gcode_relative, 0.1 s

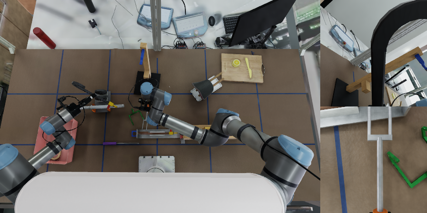R 488 61 78, -9 3 -99, 15 99 2, 20. L 483 376 351, 69 -66 -29, -18 -55 82, 15. Camera 146 -32 1460, 23 0 -97, -1 -100 0

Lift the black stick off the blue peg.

T1 G91 G1 X0.0 Y0.0 Z0.0 A0.0 B0.0 C0.0 S0.0
T2 G91 G1 X0.0 Y0.0 Z0.0 A0.0 B0.0 C0.0 S0.0
